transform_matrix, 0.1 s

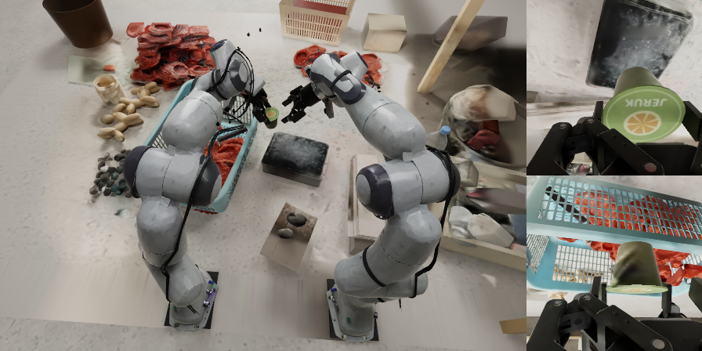R 598 -14 370, 1 69 -72, -100 1 0, 88. L 600 43 351, 0 -47 -88, 100 0 0, 79. Camera -199 13 1167, 53 4 -85, 6 -100 -1
right matrix: -0.005 -1.000 0.006 0.598 -0.719 0.008 0.695 -0.014 -0.695 0.000 -0.719 0.370; gripper: 0.088
left matrix: -0.002 1.000 -0.002 0.600 0.883 0.000 -0.468 0.043 -0.468 -0.002 -0.883 0.351; gripper: 0.079

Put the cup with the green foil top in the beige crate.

right matrix: -0.007 -1.000 0.007 0.598 -0.720 0.010 0.694 0.005 -0.694 0.000 -0.720 0.346
left matrix: -0.002 1.000 -0.002 0.599 0.883 0.000 -0.468 0.043 -0.468 -0.002 -0.883 0.351; gripper: 0.039
